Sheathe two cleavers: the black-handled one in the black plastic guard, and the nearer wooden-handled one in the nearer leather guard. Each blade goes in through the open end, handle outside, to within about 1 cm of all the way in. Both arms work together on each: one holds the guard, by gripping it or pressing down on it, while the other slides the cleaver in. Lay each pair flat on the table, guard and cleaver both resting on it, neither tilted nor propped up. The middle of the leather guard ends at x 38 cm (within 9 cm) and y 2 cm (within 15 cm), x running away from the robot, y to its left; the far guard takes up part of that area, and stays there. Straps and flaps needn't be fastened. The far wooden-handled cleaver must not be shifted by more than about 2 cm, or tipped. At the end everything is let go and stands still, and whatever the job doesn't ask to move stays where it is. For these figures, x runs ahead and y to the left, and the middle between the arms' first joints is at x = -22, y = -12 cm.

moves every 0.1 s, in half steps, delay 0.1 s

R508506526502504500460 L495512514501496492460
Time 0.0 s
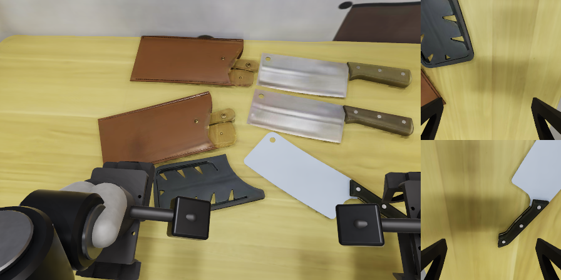C568 R556613260498600501506499600089e609526204 L469614264500600498492498400089e409526217

R512510551502506500460 L494522529501492484460
R518514585504510500472 L483542543500484478460
R513520595504510500493 L483552547500482474460
R513524601504510500500 L483558549502482472468e496524504
R511526599504510502500e474536554 L485558547502482470484e498526506
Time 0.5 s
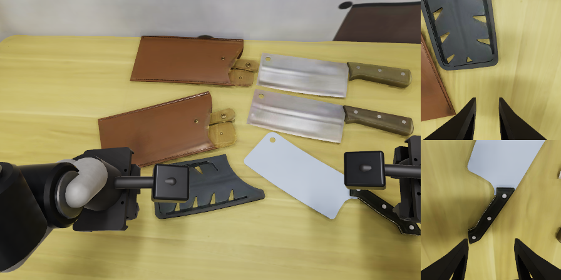C568 R563616277501600505514495599046e607531211 L466621275517598502502501400014e407531216

R513524601506510502500 L489556549502482470500
R513524603506510502500 L499558548502482468505
R510524606508510501500 L503556536502484472505
R509534598504512502500 L504554526500488476505
R504540580502510502500 L509540515501492482500
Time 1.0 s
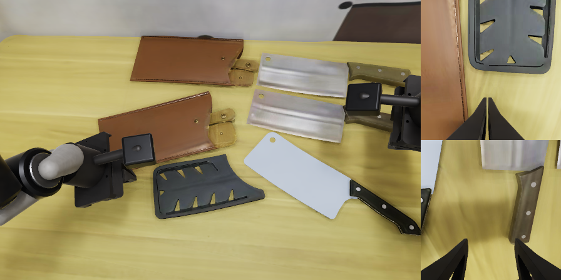C568 R571623304504599511525489596046e599541223 L461635287539592508519501402002e407539218

R499536570502508502500 L511528513501494486500
R489534545 L505512520501500492500
R486528525500502504500 L496502534502504496500
R485516509 L493498543500516498500
R488504507 L493498545502526498500
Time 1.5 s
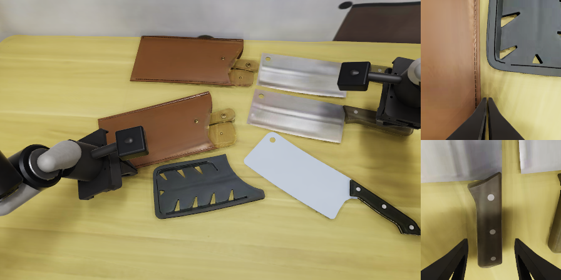C568 R574632316505599511531487594046e592549231 L459640292546589509520499402002e408545220

R492496507 L495496548502528498500
R492496507 L496498550502530498500
R490496505 L500496550502528498500
R490496505 L505498544502526498500
R492498505 L512496525502516498500
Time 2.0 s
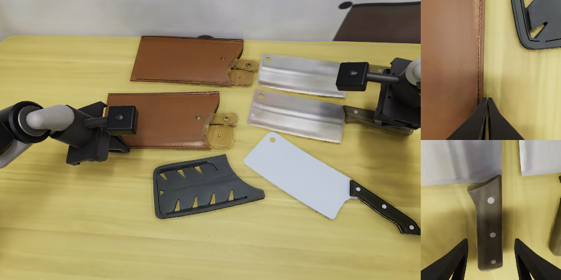C568 R573632316505599512531487594046e591549231 L455640303547588497497498400002e413552226

R494498502 L515496511502506498500
L516478505503496488500
L522460504504488476500
L530452530505478464500
L534462548505472460500
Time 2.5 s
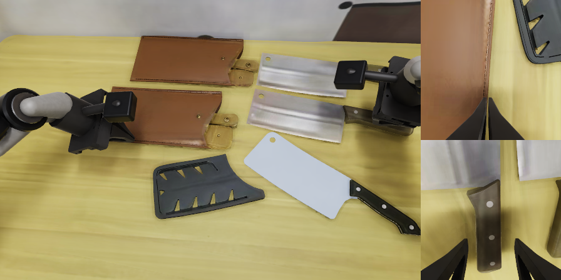C568 R572632316504599512531487594046e591550231 L458634307557582500499501400002e414554227

L546482559505470456500
L563496562503472452500
L554504548501478462500
L542504533502484472500
L525498518503492484500
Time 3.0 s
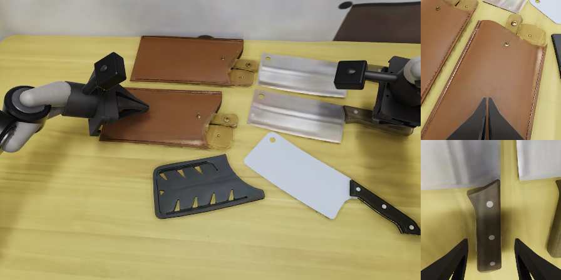C568 R572632316504599512531487594046e591550231 L466631320579559519524500403002e419563229

L513498509504498494500
L506498504
L508498503
L508498501
L508498501
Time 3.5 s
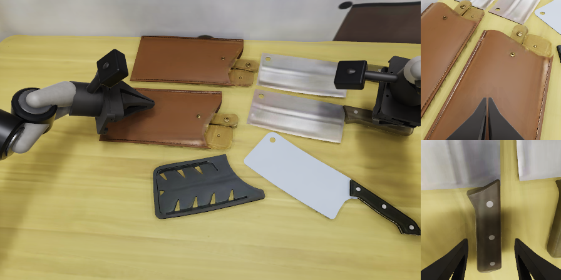C568 R572632316504599512531487594046e591550231 L468630322581555521526500403002e420565229

L504498502
L504498502
hold
hold
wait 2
R496504502 L500506498500500500540
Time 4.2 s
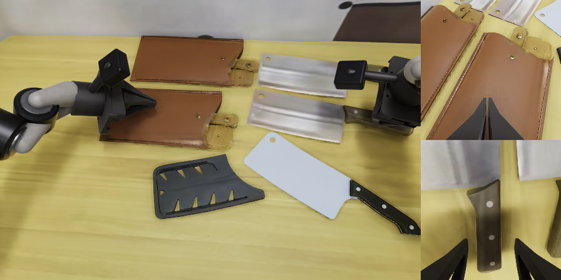C568 R572632316504599512531487594046e591550231 L469630322581555521525500403002e421566230

R492508505 L502514496500500500540
R490520503 L500526494498502500535
R492528501 L500534494498502500516
R496532500 L500528496498502500507
R496532500 L504520496
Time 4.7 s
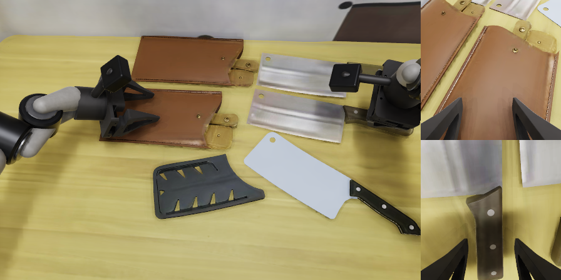C568 R572635317504599511531488594046e589552232 L469635322581554522526500403050e422568230

R494524502 L499520488
R494518500 L497524480
R496508502 L492534473
R498502504 L492542467
L492540469494502502500
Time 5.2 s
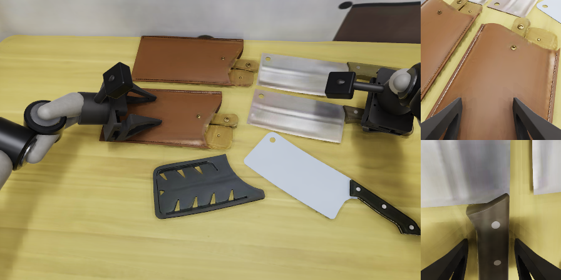C568 R571639317504599511531488594046e588554233 L469636322582552523525503403051e423570230

R496502502 L492540471492502505500
L492540471490502505500
L492540473490502505500
L492540471490502505500
L490540471490500505500
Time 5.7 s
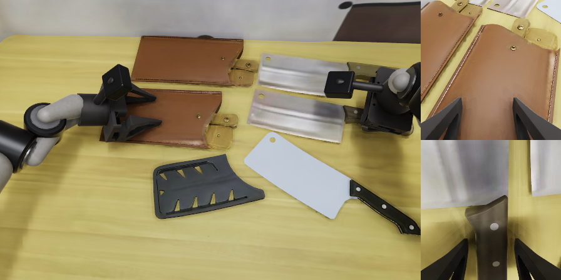C568 R571639317504599512531488594046e588554233 L469636321583551524525504403051e423570229

L492540471490502505500
L492540471488502505500
R502500500500500500460 L492540471488502505500
R504500502500500500460 L490542471488502505500
R504500502500500500468 L490542469488502505500
R502500500500500500470 L490544469490502507500
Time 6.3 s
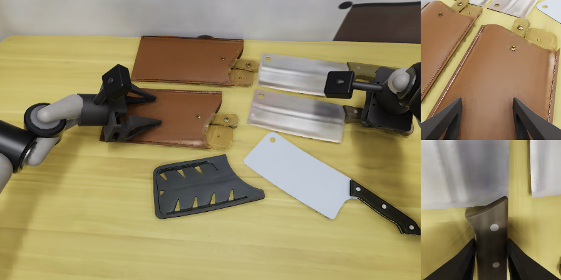C568 R571640317504599512531487594031e588554233 L469636321583551524525504403051e423570229

R502500500500500500470 L492544467490502505500
R502500500500500500470 L492546467490500505500
R502488500498500496490 L492546467488500505500
R500476502496498494490 L492546467488502505500
R499474512488492499490 L492546467488502505500
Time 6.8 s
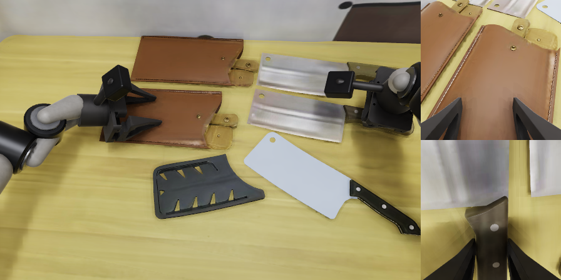C568 R571639317505599511530488595031e587554233 L469636321583551524525505403051e423570229

R496476522482488505490 L490546467488502505500
R490482531478484508490 L490546467488500507500
R482482535476480508490 L490546467488500507500
R468482532482482507490 L492546467486502505500
R458484525486488507490 L492546467486502505500
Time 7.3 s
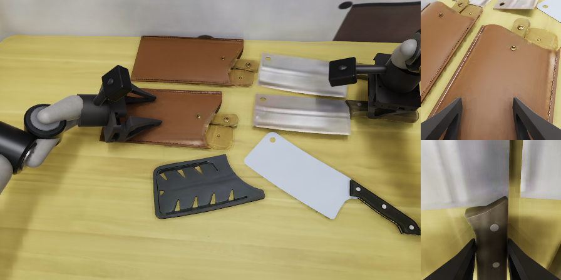C568 R572638321502600493519507598031e578552240 L469636321583551525525505403051e423570229

R455488517494492504490 L490546467486502505500
R453488511 L490546467488502505500
R458486499520498497490 L490546467488502505500
R461486487538500493490 L490546467488502507500
R482486477538500493490 L492546467486500507500
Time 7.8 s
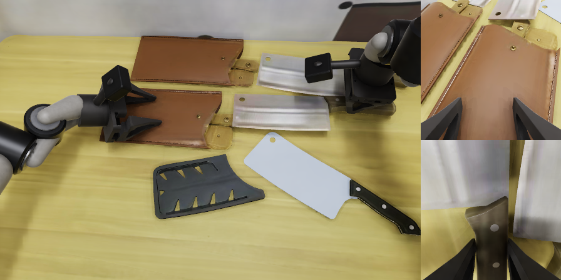C568 R560637323501600497512503599031e574551242 L469636321583550524525505403051e423571229

R516490477533506492490 L492546467486502507500
R523496482520506495490 L492546467488502505500
R507498489 L492546467488502505500
R502496498 L490546467488502505500
R498492502 L490546467488502505500
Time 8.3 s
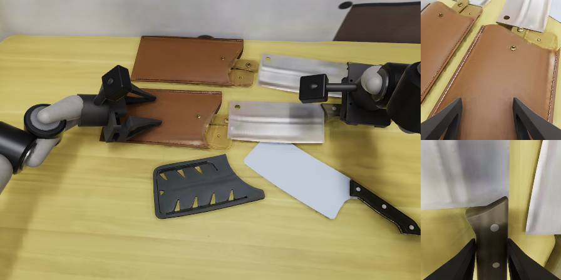C568 R560637319504599516513483598031e586552235 L469636321583551524525505403051e423570229

R496492502 L490546467486502505500
R498492502 L492546467486502505500
R500494502 L492546467486500507500
R500494502 L490546467486500507500
L492546467488502505500
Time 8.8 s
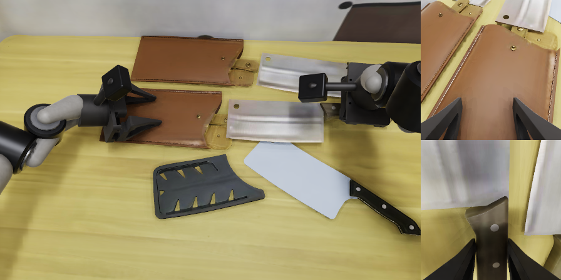C568 R559636319504599516513483598031e586551235 L469636321583551524525505403051e423571229

L492546467488502505500
L492546467488502505500
L490546467486502505500
L492546467488502505500
R496502500500500498490 L490546467488502505500
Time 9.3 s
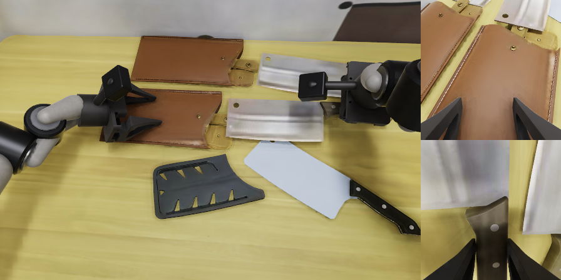C568 R559636319504599517513483598031e586551235 L469636321583551524525505403051e423571229

R494506502500500496490 L492546467488502505500
R486506503 L492546467486502507500
R476502504 L490546467486500507500
R470502504 L490546467486500505500
R464504507 L492546467488502505500
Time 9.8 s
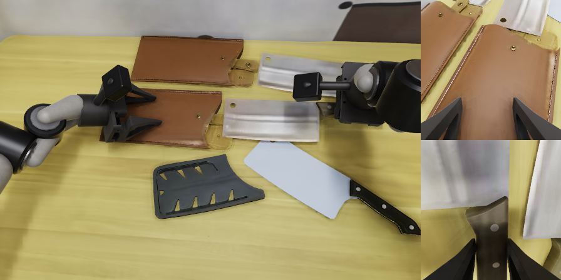C568 R557636319506598517514483598031e584552236 L469636321583551524525505403051e423570229

R456506505500500502490 L492546467488502505500
R448510506500500504490 L492546467488502505500
R440512504498496504490 L490546467488502505500
R436514505498494504490 L490546467488502505500
R434512505494494504490 L490546467486502505500
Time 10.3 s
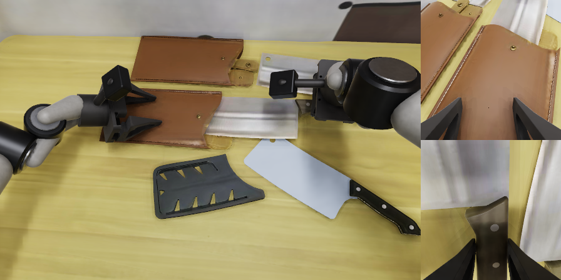C568 R546637321504598517513482598031e578554239 L469636321583550524525505403051e423571229

R434510505492494503490 L490546467486500507500
R430504505494494502490 L492546467488500507500
R426502505496496502490 L492546467488502505500
R426502505 L492546467488502505500
R432500507 L490546467488502505500
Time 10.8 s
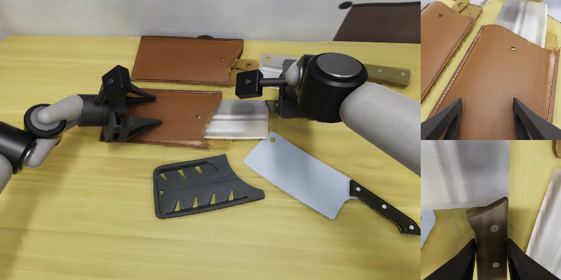C568 R532639323503599513510487599031e567556243 L469636321583551524525505403051e423570229

R436502505 L492546467486502505500
R434502505 L492546467486502505500
R430502503 L490546467486502505500
R430502503 L490546467486500507500
R430504503 L490546467488500507500
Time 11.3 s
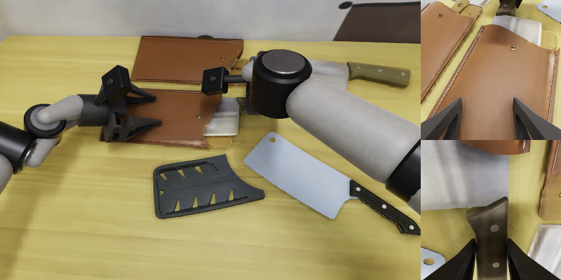C568 R518639325503599514510486599031e555556246 L469636321583551524525505403051e423571229

R430504503498500504490 L492546467488502505500
R434502501 L492546467488502505500
R440502498 L492546467488502505500
R452502499 L492546467486502505500
R458502499 L492546467486502505500
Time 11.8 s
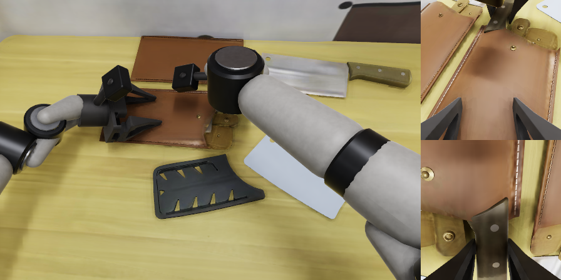C568 R506639326503599513512487598031e543556247 L469636321583551524525505403051e423570229

R472502498 L490546467486502505500
R480502495 L490546467488502505500
R488504495 L490546467488502507500
R490504497 L490546467488500507500
R490504497 L492546467488500507500
R490504497 L492546467486502505500
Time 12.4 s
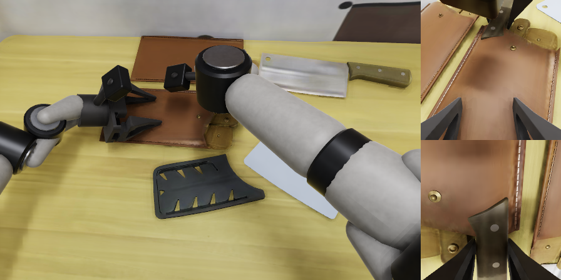C568 R504639326503599513512487598031e539555248 L469636321583551525525505403051e423571229

R492502497 L492546467486502505500
R496500498 L490546467486502505500
L490546467486502505500
L490546467488502505500
L492546467488502505500
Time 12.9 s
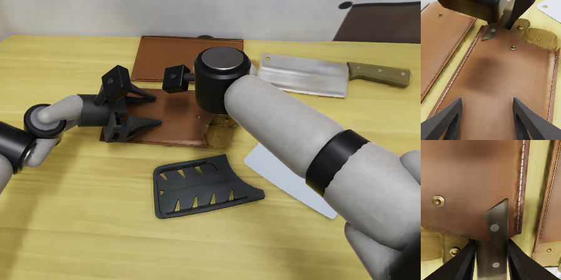C568 R503639326502599513511487599031e539556247 L469636321583551524525505403051e423571229

R500498500500498502514 L492546469488502507500
R502498502500498502510 L492546467486502507500
R506500502500500500509 L490546467486500507500
R510502499 L492546467488500507500
R512474499 L495520486488502505500
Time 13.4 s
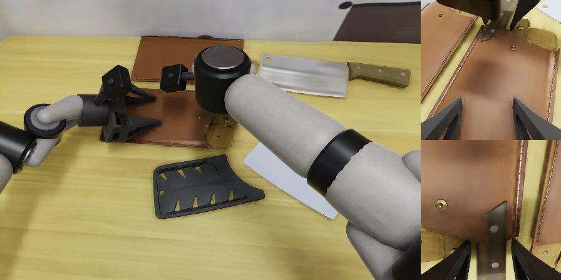C568 R502639326501599513510487599040e541555247 L469636321583551524525505403051e423570229

R516448497 L500492506488502505500
R549438478500510496500 L500482498490502505500
R587450458496520494500 L501472486
R618482441491528493500 L499472462
R626500437491530491500 L492478448
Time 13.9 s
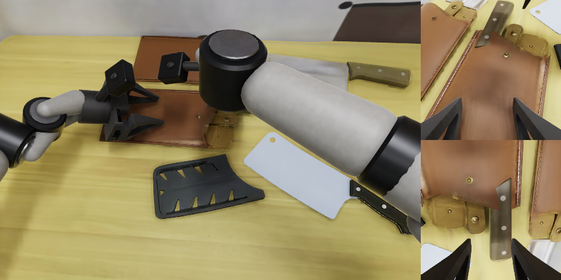C568 R506626320499599512516488598040e554552247 L471632319582553520524501403051e420567228

R619510429491530493500 L491490436
R611512428492528495500 L493502430494496504500
R613516430491528493500 L495504428494496502500
R613520426489530493500 L495502430
R611520424492530495500 L493506432
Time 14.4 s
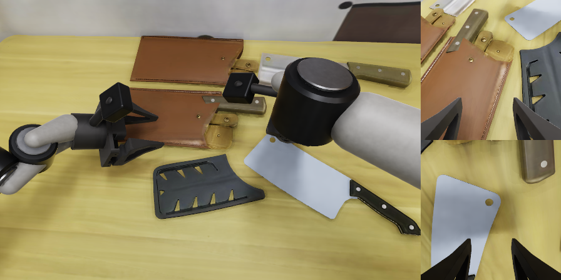C568 R531625303504600505537494593040e576552240 L472628305582553522525501403051e410558219

R609518424492530495500 L497504432
R611520424490530495500 L499506432
R609522422490528495500 L499508432
R597522429492526495500 L500512440
R586524436492524495500 L498514448
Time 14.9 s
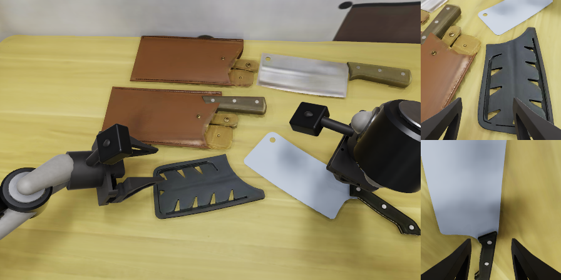C568 R553628286506600498557498582040e592555228 L473629290582554522525501403051e405550213

R563518457494518494500 L497514464
R546518469496512496500 L498514474
R526514478496508496500 L497510484
R517510485496504496500 L497506488
R513504491 L497504492
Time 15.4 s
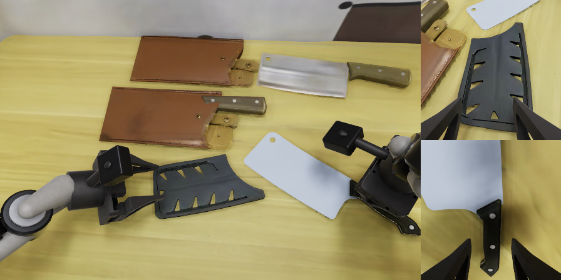C568 R562632279506600495564500576040e598555222 L474631284582554522526500403051e404549211

R513504491 L497504492
R511504491 L497504492
R509504491 L498504494
R510502493
R510500495
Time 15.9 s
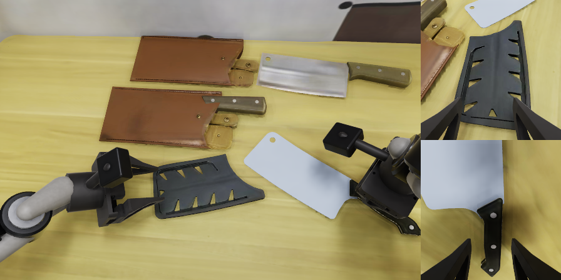C568 R563632278507600494565500576040e598555222 L473631283581554521525500403051e404548211

R508500497
R504500498
hold
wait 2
R498506502 L502512498
R498512504 L502524496500498500500
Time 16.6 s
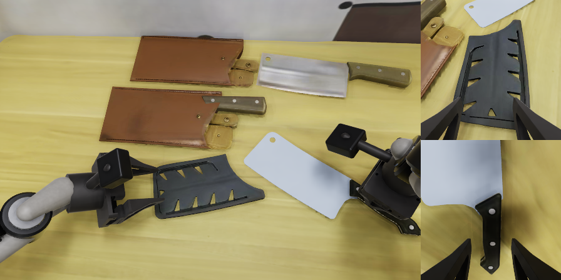C568 R564632278508599494565500576040e598554222 L473631283581554521525500403051e404549211

R496520504 L502532498
R488524503 L504532500
R488530503 L502526500
R488532503 L502522496
R490524503 L498524494
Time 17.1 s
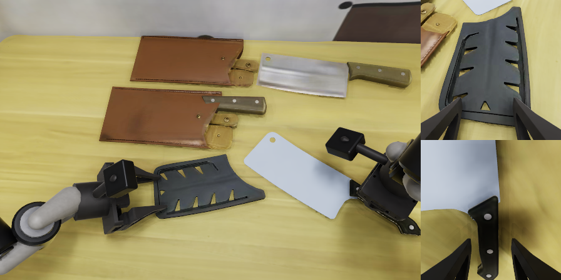C568 R565637278509599493566499575040e598556222 L474638281581554521525500403051e405553211

R488518503e494498506 L495532490
R488510505e496492506 L493530488
R490502507 L491530489494496504500
R489498509 L491530489494496504500
R488500507 L491530489494496504500
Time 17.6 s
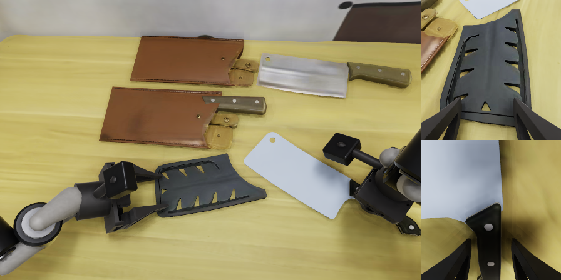C568 R565640277509599493566499575040e597557223 L474637282583552523525502403051e405554211

R488500505 L491530489494496504500
R488500505 L491530487494498504500
R490500505 L491530487492498505500
R494500502 L491530487492498505500
L491530487492498505500
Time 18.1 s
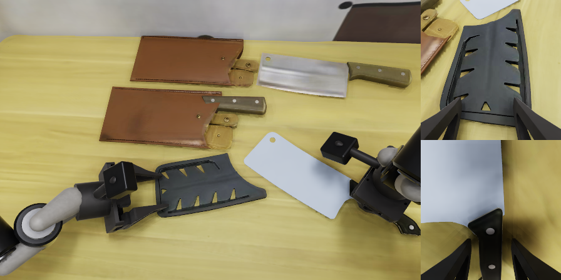C568 R564640278508599493566500575040e597557223 L474637282583552523525503403051e405554211

L491530487492498505500
L491530489492498505500
R498500502500500500460 L491530487492498505500
R496500502500500500460 L491530489492496507500
R494500502500500500475 L491530489492498505500
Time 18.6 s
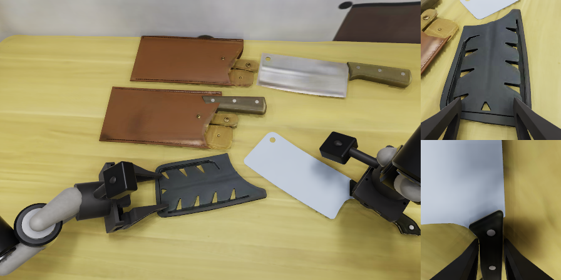C568 R564640278508599493565500576024e597557223 L474637282583552523525503403051e405554211

R496500502500500500479 L491530487492498505500
R500500500500500500479 L489530487492498505500
R500500500500500500479 L489530489494498504500
R502490502498500498490 L489530489494498504500
R502480502496498496490 L489530487492498505500
R509478513498492498490 L491530487492498507500
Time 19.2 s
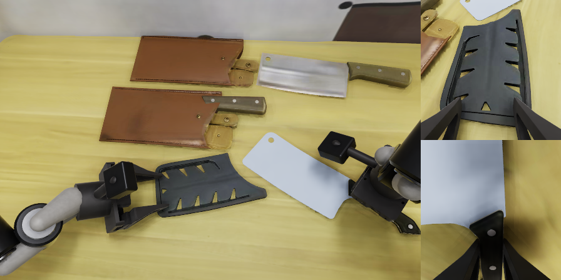C568 R563640278508599492565500576022e596555224 L474637282583551523525503403051e405554211

R516480523498486502490 L489530487492498507500
R527486536500480502490e493426519 L489530487492498507500
R533486544500476502490e487428519 L489530487492498507500
R534484556500470500490 L489530487492498507500
R522484561500464502490 L489530487492498507500
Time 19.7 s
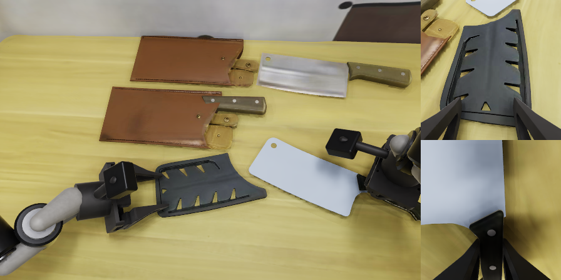C568 R569639283509599490551505586022e595543227 L474637282583551523525503403051e405554211

R516488561502462500490 L489530487492498507500
R518492559502462500490 L489530487492498507500
R510492557502460500490 L489530487492498505500
R506492558500460500490 L491530487492498505500
R498494552500464500490 L489530487492498507500
